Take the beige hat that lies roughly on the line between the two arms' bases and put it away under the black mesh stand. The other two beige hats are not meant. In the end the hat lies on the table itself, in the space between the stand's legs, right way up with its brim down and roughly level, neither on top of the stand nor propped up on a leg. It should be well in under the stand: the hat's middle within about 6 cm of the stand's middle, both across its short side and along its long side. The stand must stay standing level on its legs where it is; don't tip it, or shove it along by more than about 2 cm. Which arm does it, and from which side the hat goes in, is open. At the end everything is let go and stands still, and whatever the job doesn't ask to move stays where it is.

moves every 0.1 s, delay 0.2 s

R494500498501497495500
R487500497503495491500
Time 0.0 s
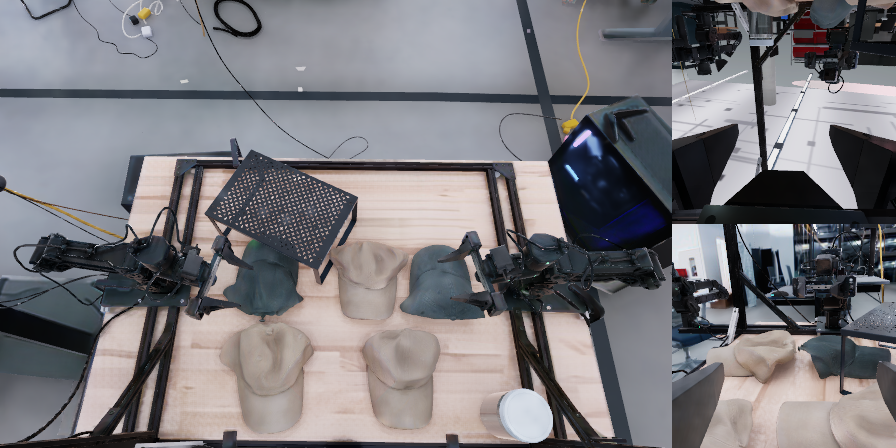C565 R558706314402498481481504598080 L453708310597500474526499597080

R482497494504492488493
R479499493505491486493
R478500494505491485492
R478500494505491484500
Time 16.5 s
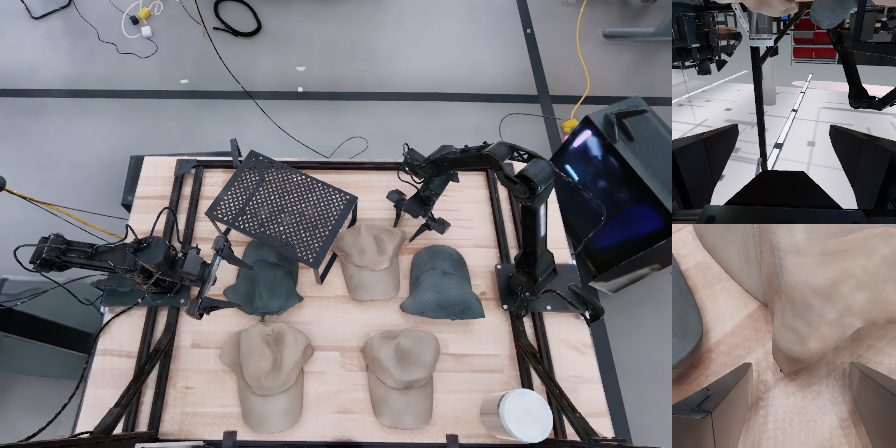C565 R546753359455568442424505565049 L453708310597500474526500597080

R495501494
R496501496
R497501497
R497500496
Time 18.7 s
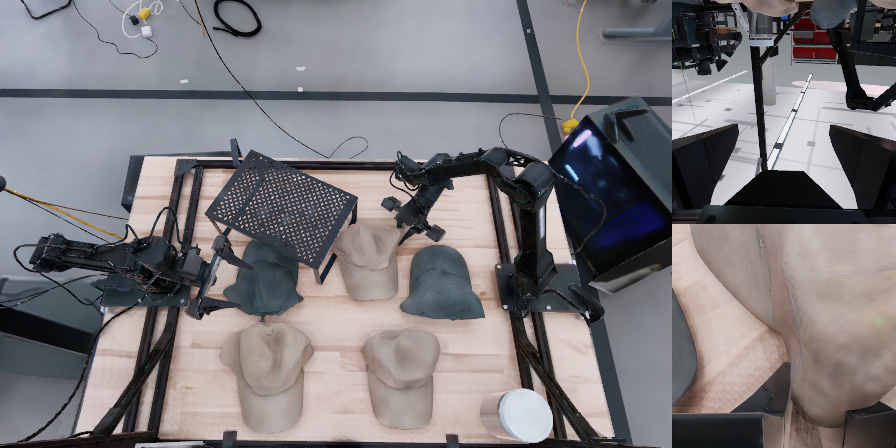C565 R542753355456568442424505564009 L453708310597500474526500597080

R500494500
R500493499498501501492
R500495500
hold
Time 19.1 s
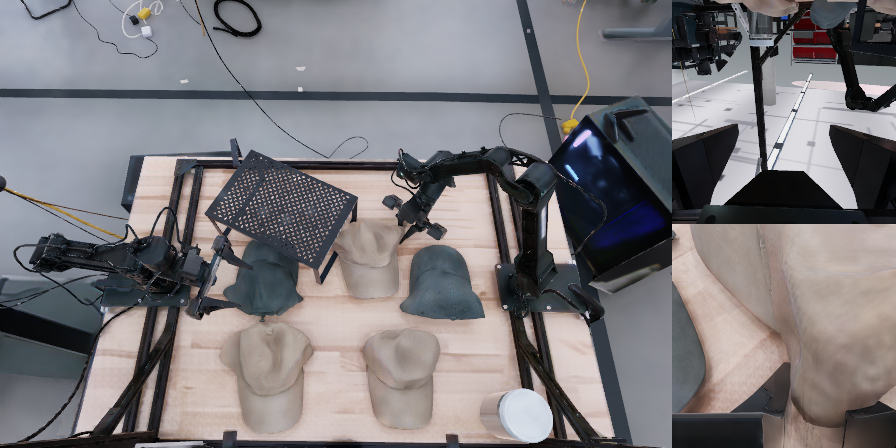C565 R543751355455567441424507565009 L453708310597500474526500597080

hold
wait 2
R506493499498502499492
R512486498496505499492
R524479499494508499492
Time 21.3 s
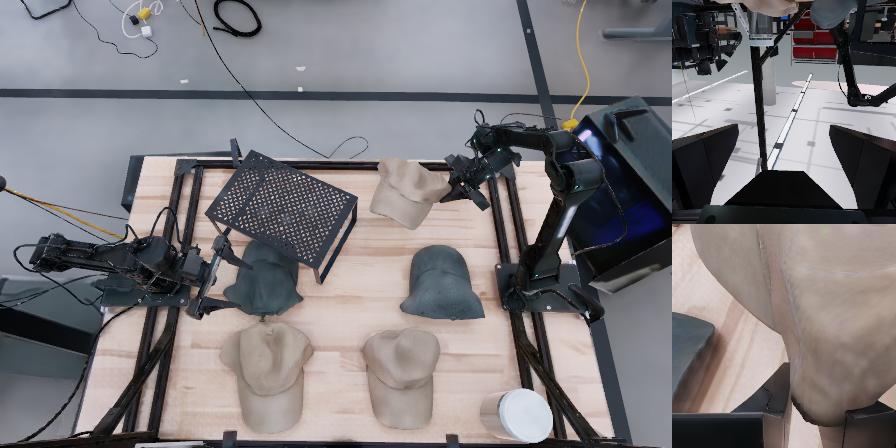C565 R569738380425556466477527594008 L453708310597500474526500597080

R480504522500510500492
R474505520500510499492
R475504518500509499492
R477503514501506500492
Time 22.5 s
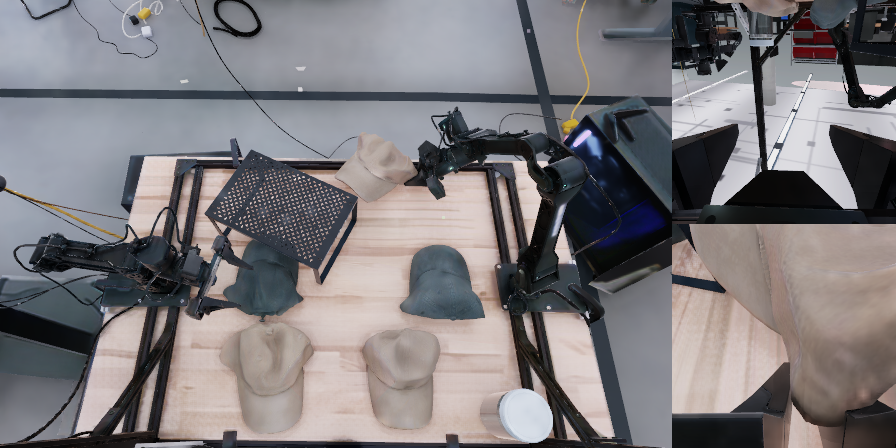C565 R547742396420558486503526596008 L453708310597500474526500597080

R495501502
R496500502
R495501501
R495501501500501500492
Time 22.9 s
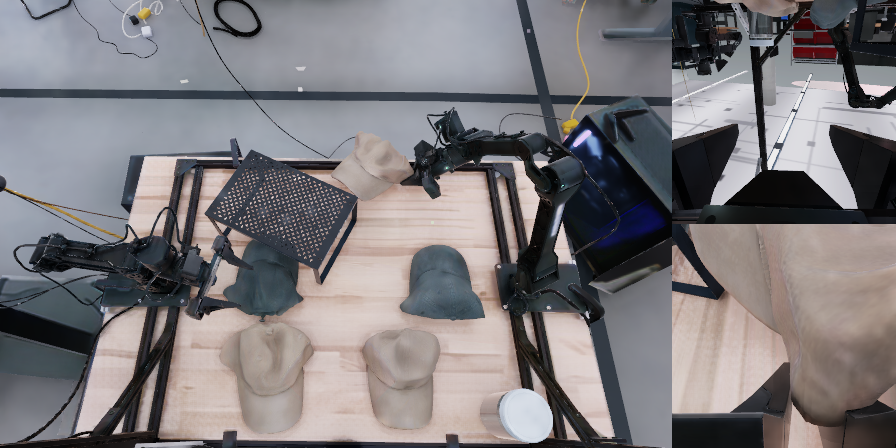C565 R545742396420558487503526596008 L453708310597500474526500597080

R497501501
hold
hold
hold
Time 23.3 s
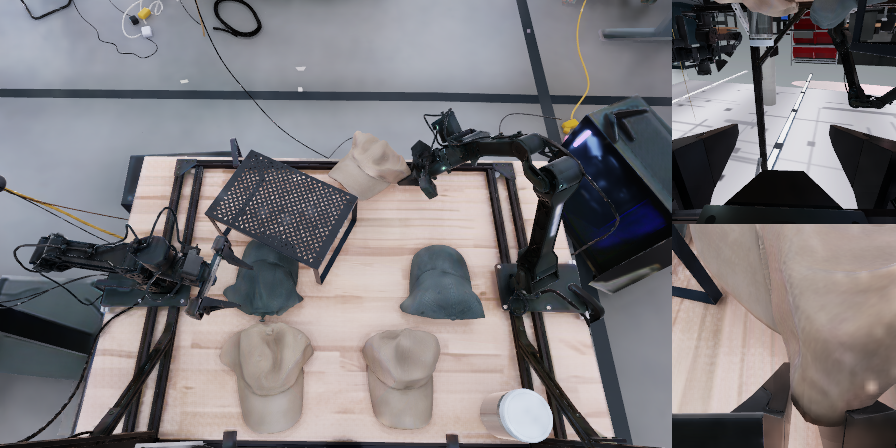C565 R544742396420558487504526596008 L453708310597500474526500597080

hold
R492501501501500500492
R483501501502500500492
R474501499503499500492
R470501498503498499492
R469502495504496499492
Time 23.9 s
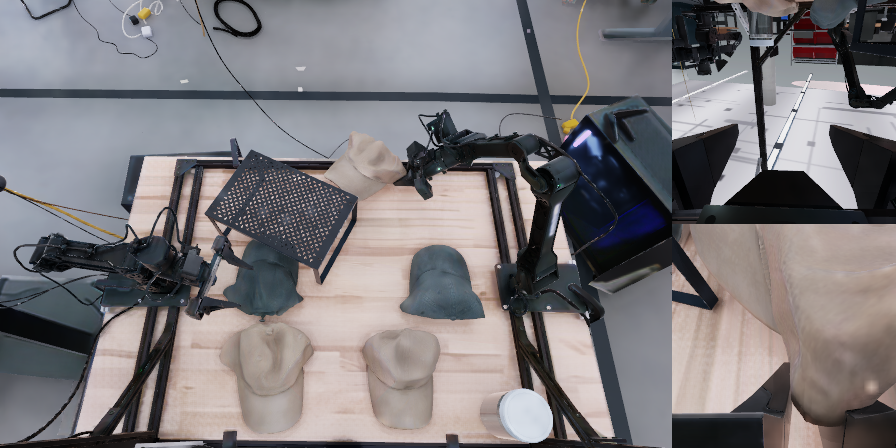C565 R538743396420559488503524597008 L453708310597500474526500597080

R470502493505494500492
R471502489505493500492
R471502487505492500492
R475505485505492499492
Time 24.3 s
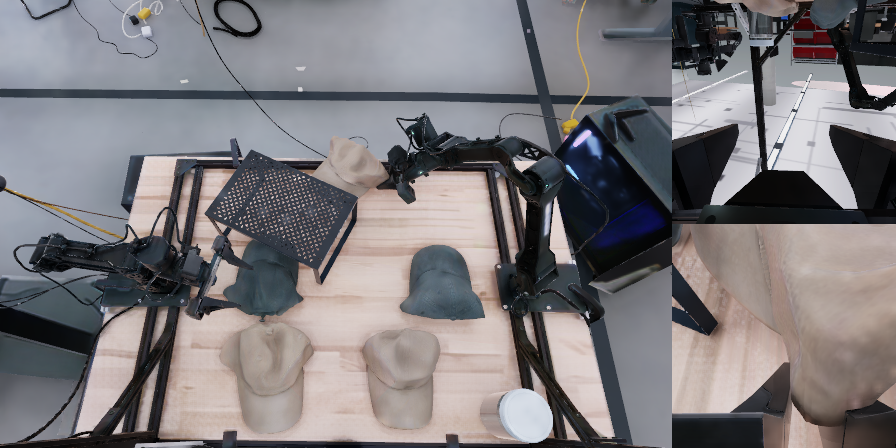C565 R526744393421560486496518598008 L453708310597500474526500597080

R479505485505492499492
R485505488503494499492
R492507491501497498492
R496508492
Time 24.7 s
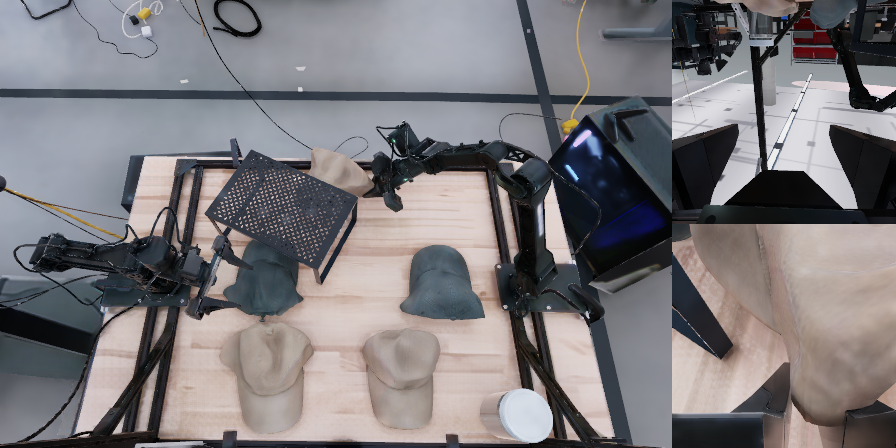C565 R518746387424562481486512598008 L453708310597500474526500597080

R498508492500500498492
R498507493500500498492
R499506495
R499504497500500499492
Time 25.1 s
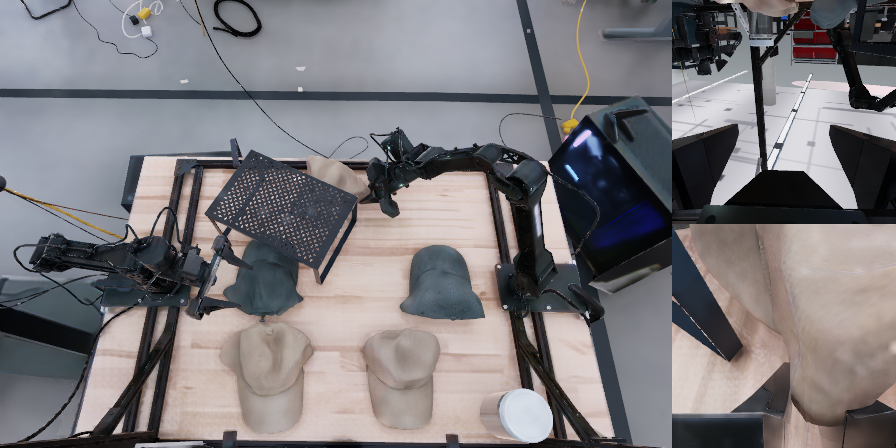C565 R517750384426564481485513598008 L453708310597500474526500597080

R500504498499501498492
R501503498
R501504498499501499492
R501505497499501499492
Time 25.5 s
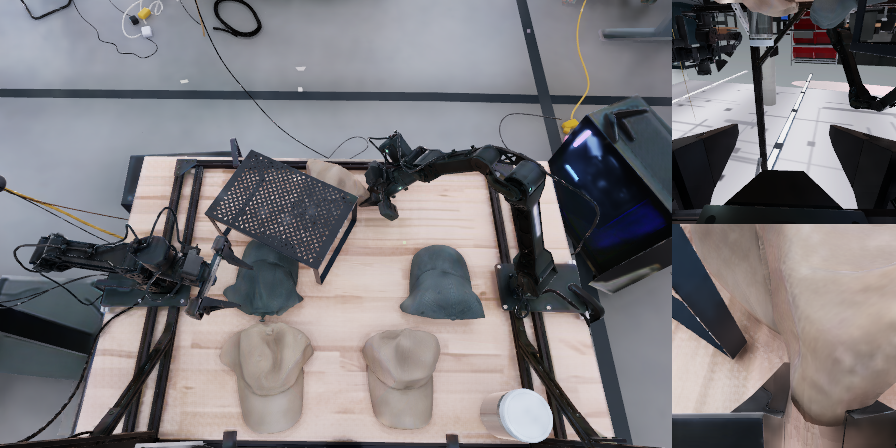C565 R517751383427566481486514598008 L453708310597500474526500597080

R501504497
R501502499
hold
hold
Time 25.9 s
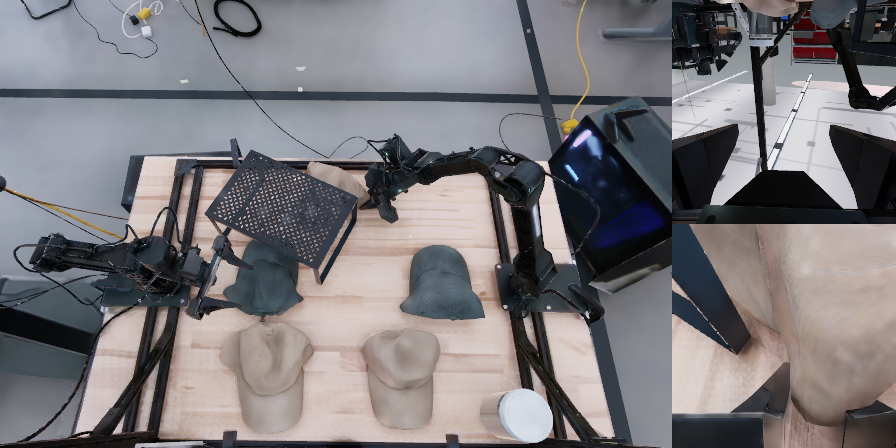C565 R517753382427566481487514598008 L453708310597500474526500597080

hold
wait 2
R500500500500501499524
R500500501500501499524
R500500500500500500519
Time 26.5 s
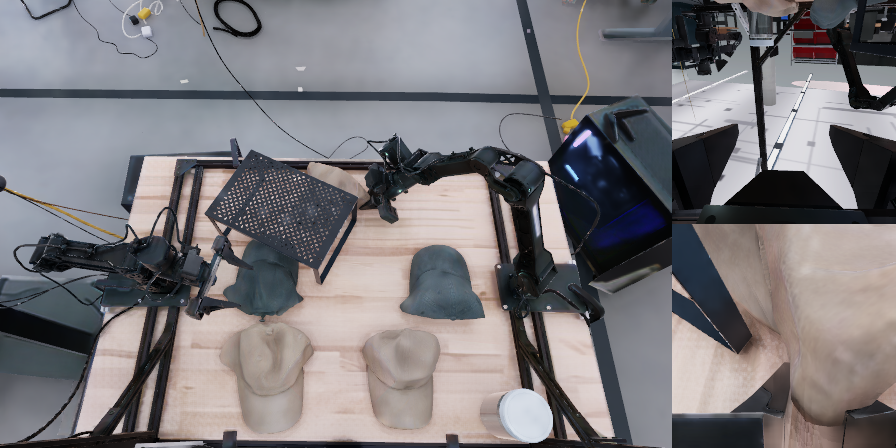C565 R517753382427566481488514598012 L453708310597500474526500597080

hold
hold
hold
hold
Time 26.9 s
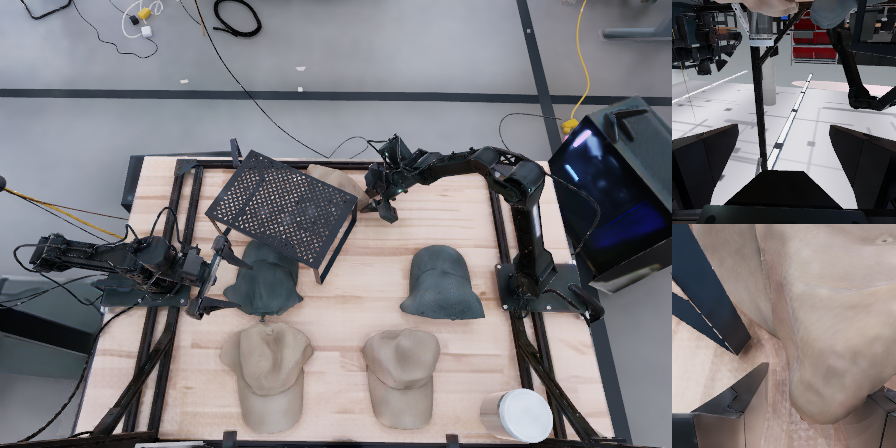C565 R517752382427566481488515598031 L453708310597500474526500597080

R511499502
R521497505500499501500
R527496509501494505500
R525494510502491508500
R516495507502493506500
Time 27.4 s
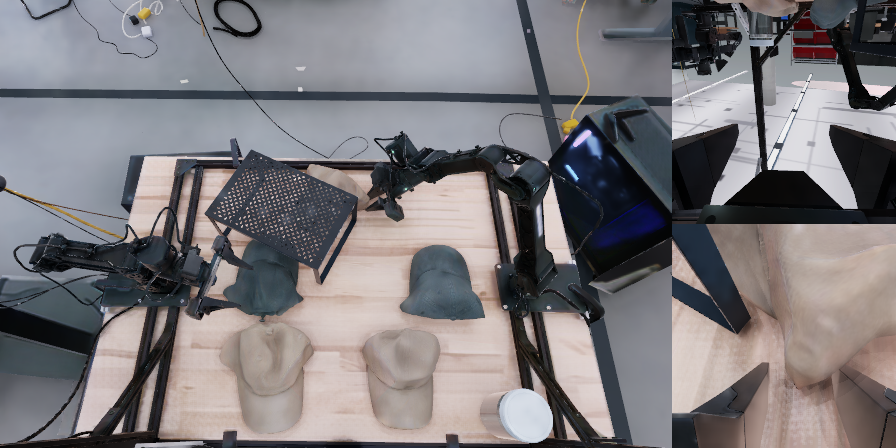C565 R524751384426564480485514598031 L453708310597500474526500597080

R507495508502491507493
R503494511502487511493
R500492512501486513484
R497494510500488511488
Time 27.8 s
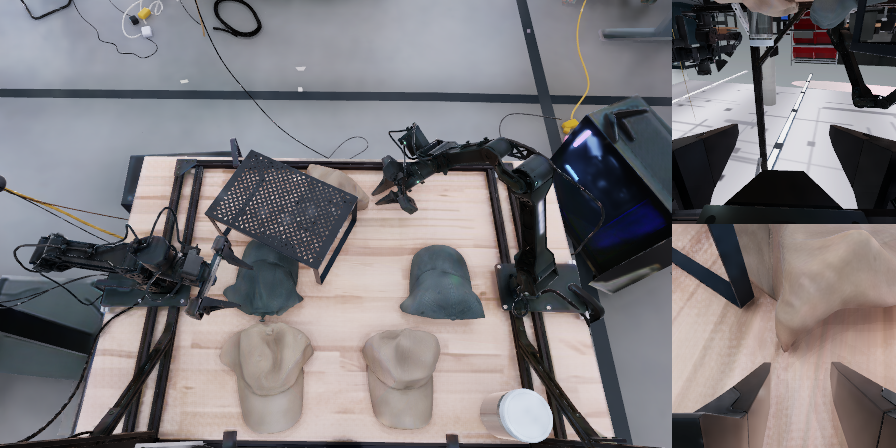C565 R528749388422556470470508595025 L453708310597500474526500597080

R496495506500491508493
R497496505501493506491
R497496505500495506492
R497497505500495505500
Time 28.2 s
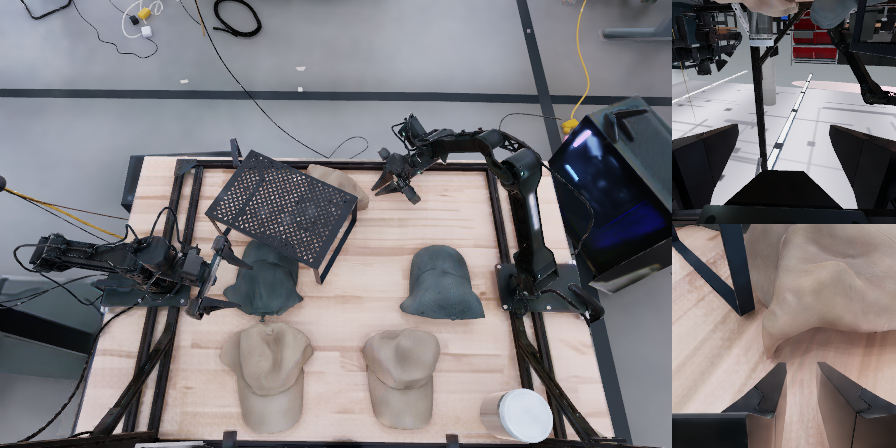C565 R527747391421546460457504590009 L453708310597500474526500597080

R497498504500496504500
R498498503500497503500
R498498502500497503500
R497498503500497503500
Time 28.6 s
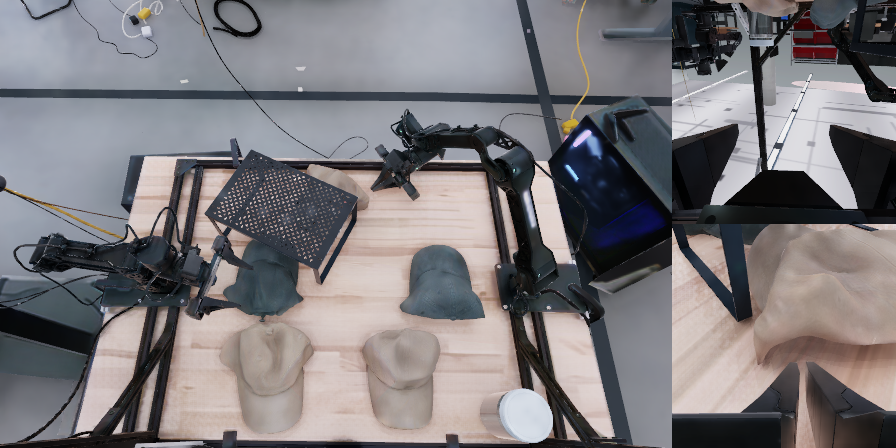C565 R525746393420541455452501587002 L453708310597500474526500597080

R497498503500497503500
R498498502
R500499501
hold
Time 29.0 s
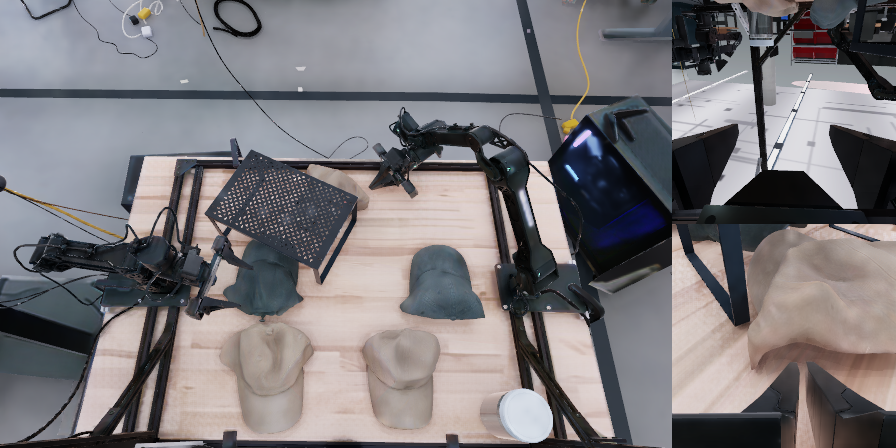C565 R525746393421538452448499585002 L453708310597500474526500597080

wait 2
R497498493500499501500
R494495486500498502500
R488496485500497503500
R483497488500496504500
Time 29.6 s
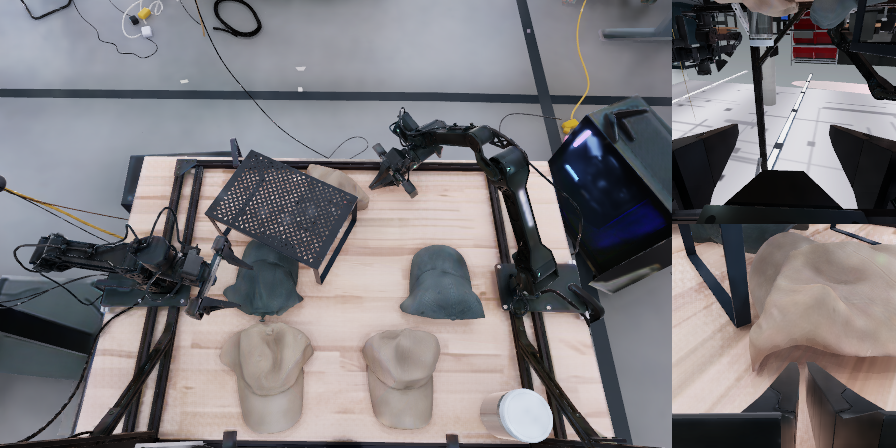C565 R524745391421537451447499585002 L453708310597500474526500597080

R481499490500496504500
R480499490499496504500
R480500491499496504500
R480500492500496503500
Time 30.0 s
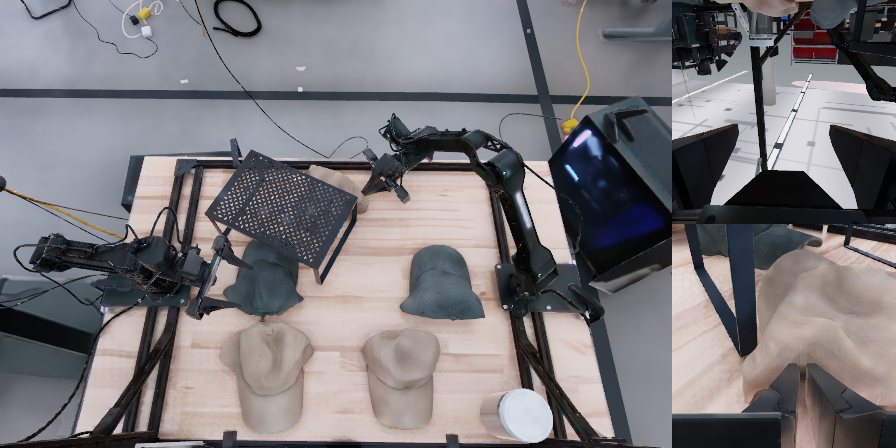C565 R517744387422533447443496582002 L453708310597500474526500597080

R488500495500497502500
R490499496500497502500
R489499496499498502500
R488499496500498502500
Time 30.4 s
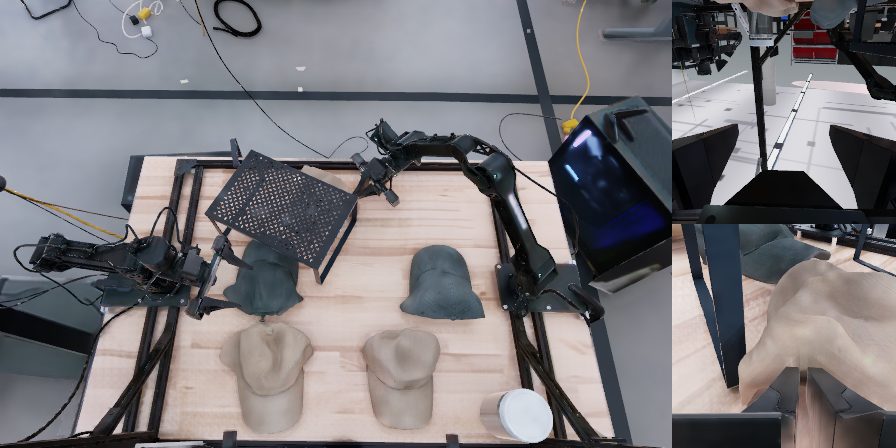C565 R511745384423530443439495579002 L453708310597500474526500597080

R491500497
R494500498500498501500
R494500498
R494499498500499501500
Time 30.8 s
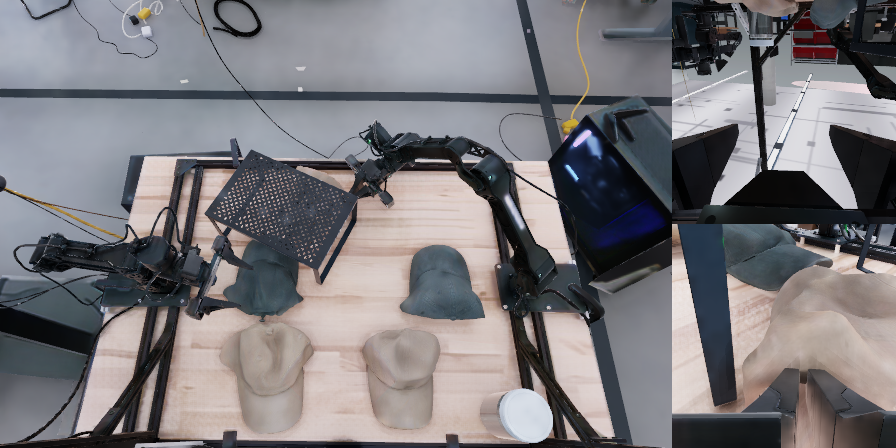C565 R507745383424528441437493578002 L453708310597500474526500597080

R495500498
R496500498500499501500
R496500499
R496500498499499501500
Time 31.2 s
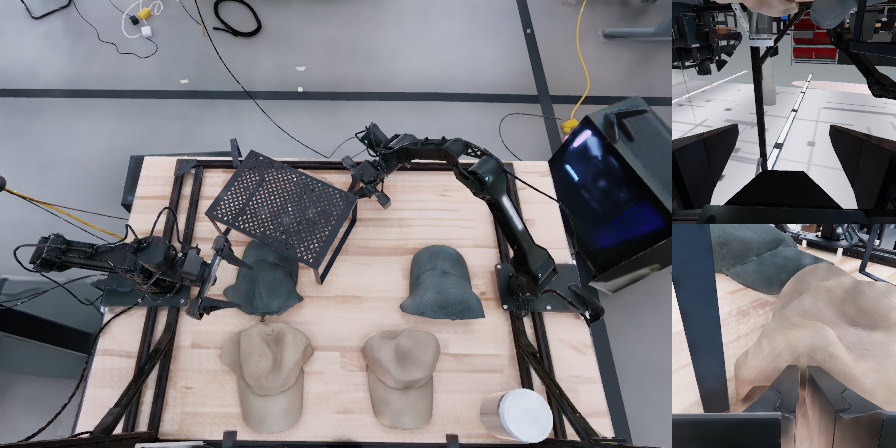C565 R505745382425527440436493577002 L453708310597500474526500597080

R497500499
hold
hold
hold
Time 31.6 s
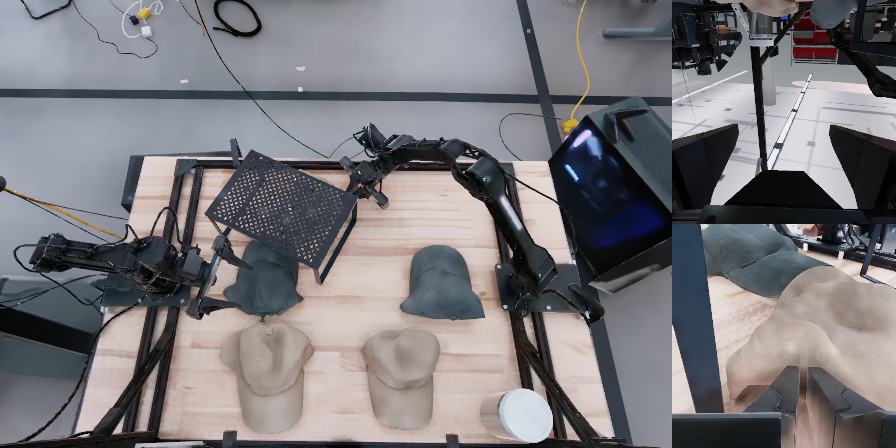C565 R504745381425526439436493576002 L453708310597500474526500597080

hold
R495500498500499501500
R490500496
R489499495500498502500
R493499497
R495500498
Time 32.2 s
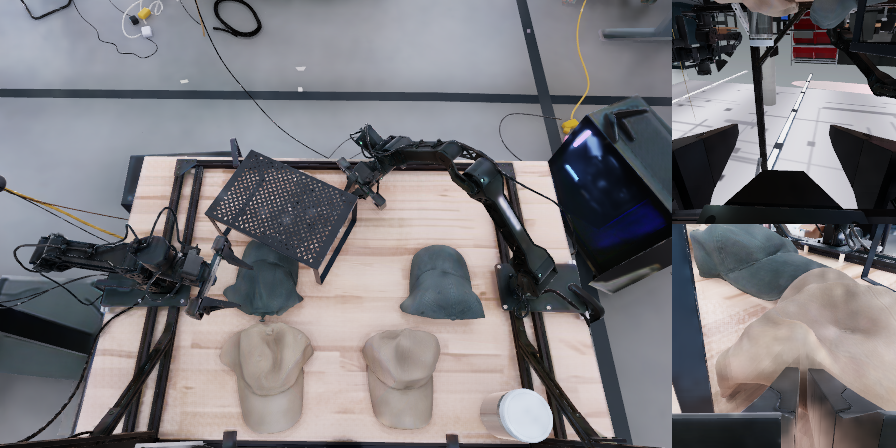C565 R501745380426525438435493575002 L453708310597500474526500597080

R495500498500499501500
R495499498
R495500498
R495499498500499501500
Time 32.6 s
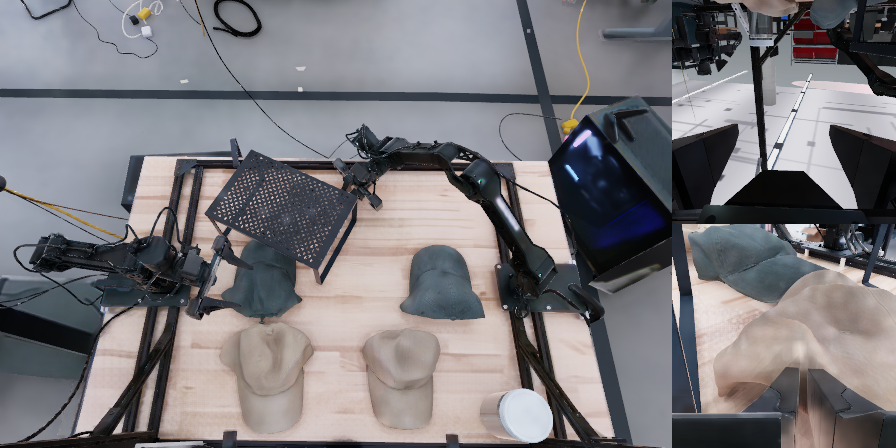C565 R499745379426524437434492575002 L453708310597500474526500597080

R495500498
R496500498
R498499499
hold
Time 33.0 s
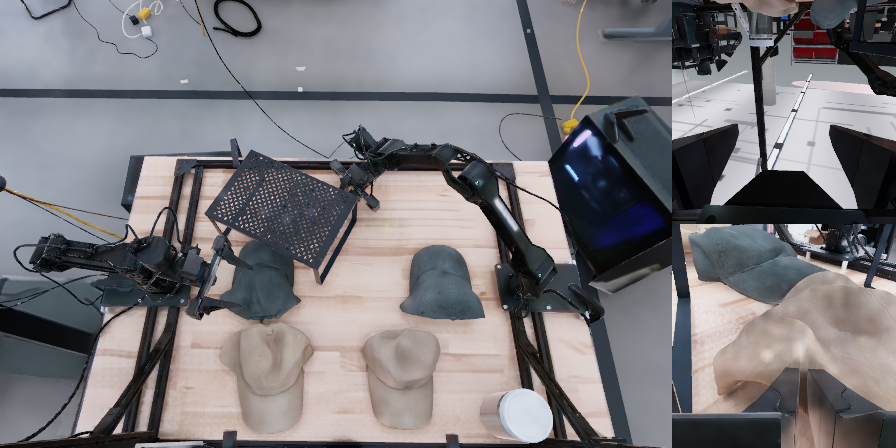C565 R497745379426523437433491574002 L453708310597500474526500597080

hold
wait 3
R509499504500501500500
R519498510501503499500
R528494513501504496517
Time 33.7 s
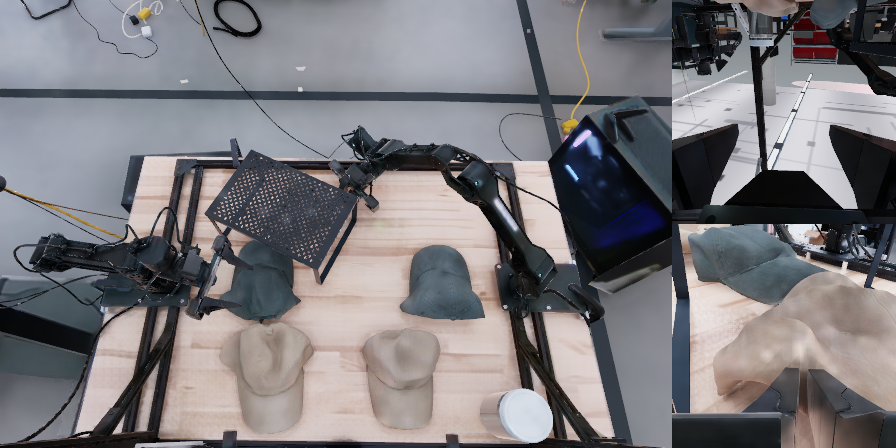C565 R498744378426523437434492574002 L453708310597500474526500597080

R531489514501505495517
R528488512501505495511
R528480512502507493536
R530471512502508490535
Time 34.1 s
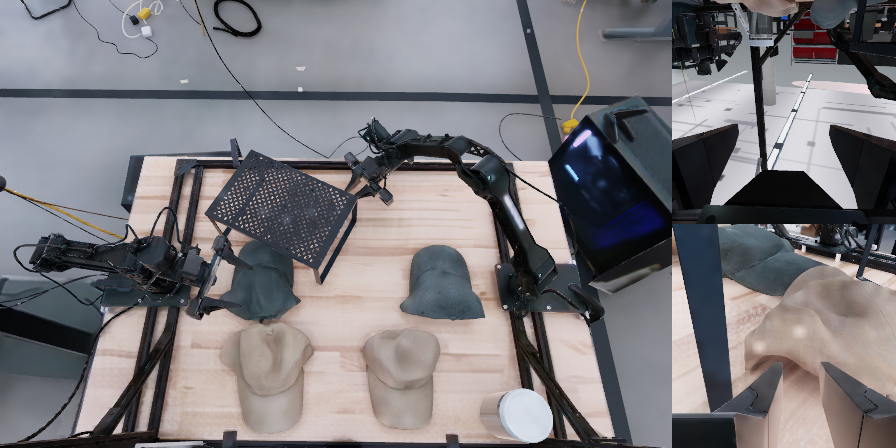C565 R509741384424528442438493578019 L453708310597500474526500597080

R526469510502508490540
R521473507501507491530
R510485502501504495519
R504496500500501498506
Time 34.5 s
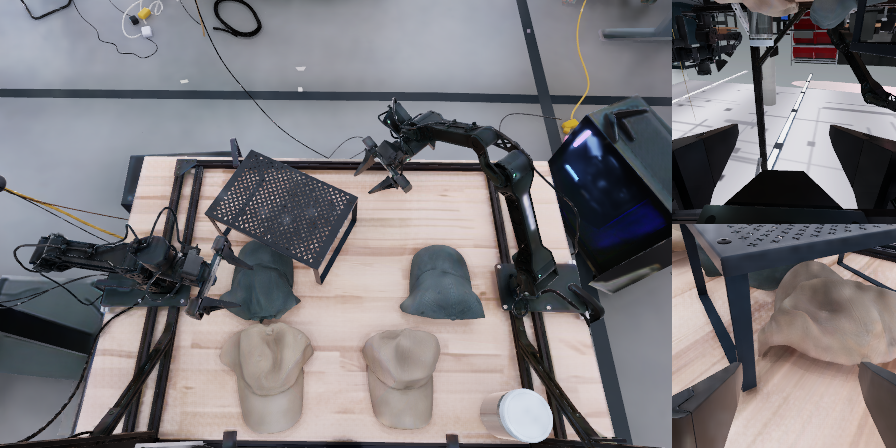C565 R519729389422540451446498584073 L453708310597500474526500597080

hold
hold
hold
hold
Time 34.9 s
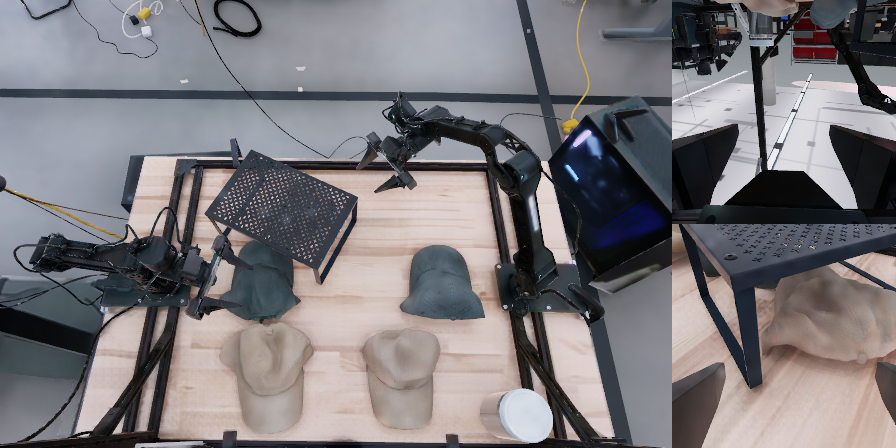C565 R520728388423541452447499585079 L453708310597500474526500597080

hold
hold
hold
hold
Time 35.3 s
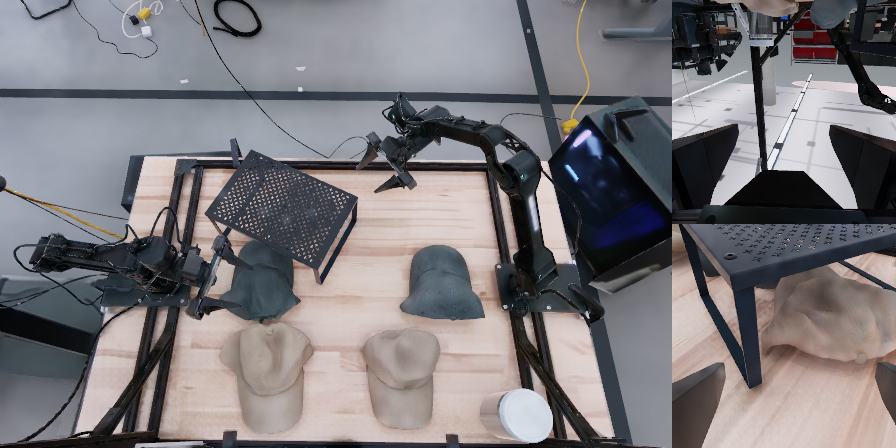C565 R520728389423541452447499585079 L453708310597500474526500597080

hold
hold
hold
hold
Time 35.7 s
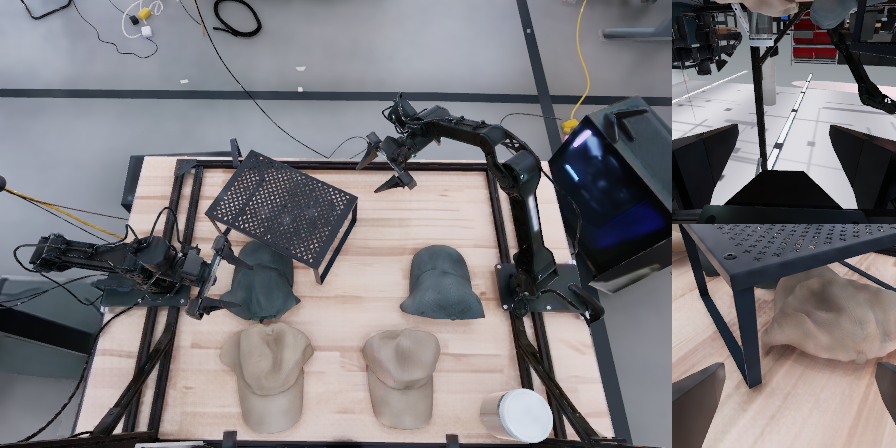C565 R520728389423541452447499585079 L453708310597500474526500597080

hold
hold
hold
hold
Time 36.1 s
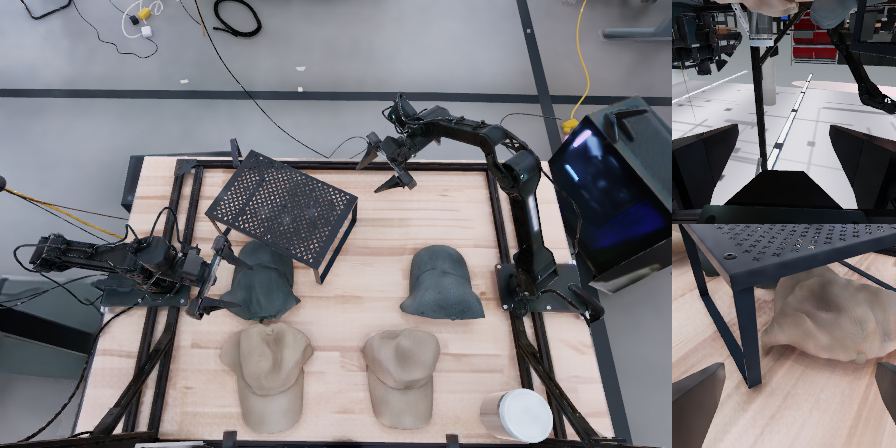C565 R520728389423541452447499585079 L453708310597500474526500597080

done
